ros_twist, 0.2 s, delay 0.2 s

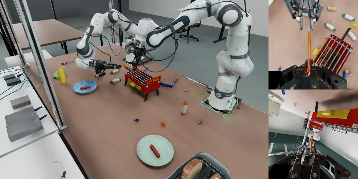R 484 -67 251, -58 81 4, -79 -55 -28, 28. L 412 37 252, 13 -16 -98, -85 -52 -2, 7. Camera 1126 908 806, -53 -65 -55, -78 63 0

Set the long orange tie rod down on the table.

right_twist: {linear: {x: -0.006, y: 0.007, z: -0.002}, angular: {x: 0.00, y: 0.00, z: 0.00}}
right_gripper: {position: 0.028}
left_twist: {linear: {x: -0.002, y: -0.002, z: 0.000}, angular: {x: 0.00, y: 0.00, z: 0.00}}
left_gripper: {position: 0.000}
